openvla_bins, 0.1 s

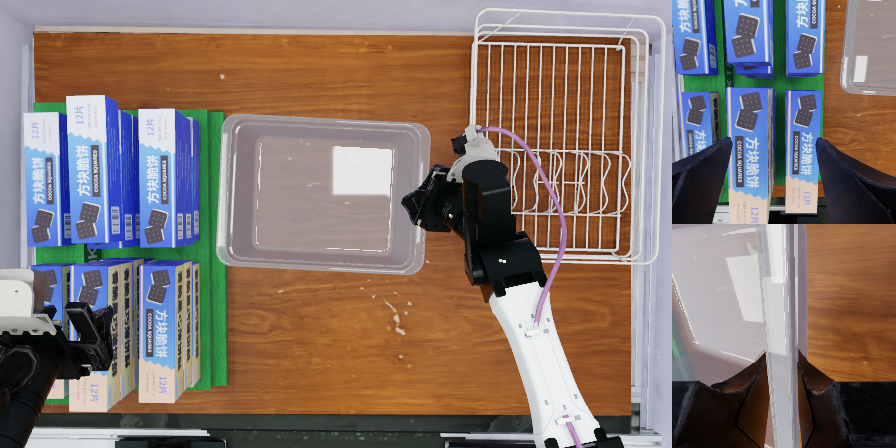R 128 -41 868, -41 -49 77, 87 5 49, 16. L -313 105 631, 0 -67 75, 100 1 0, 67. Camera 971, 0 2 -100

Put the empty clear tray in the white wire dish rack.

128 128 128 128 128 128 0 128 129 128 128 128 127 200
